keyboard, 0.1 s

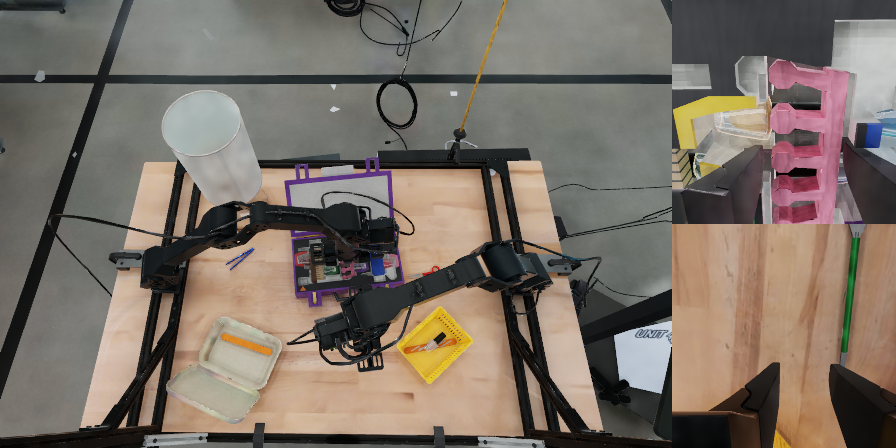R 57 964 158, 0 100 0, -11 -1 99, 24. L 19 1019 351, 1 100 -1, 99 -1 11, 41. Camera 1055, -1 91 41, 100 1 0

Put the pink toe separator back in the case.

R> a3 f3 w3 L> a2 r12 x2
